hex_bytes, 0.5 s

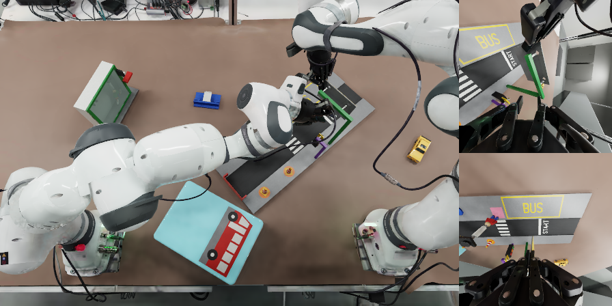R 331 845 560, 32 87 -38, 77 0 64, 4. L 318 810 420, 81 58 14, 57 -82 9, 34. Camera 1045, -1 94 34, 100 1 0

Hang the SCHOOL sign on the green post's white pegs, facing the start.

8178058048028117FEFFB7F18007ED8027EF7FB97C
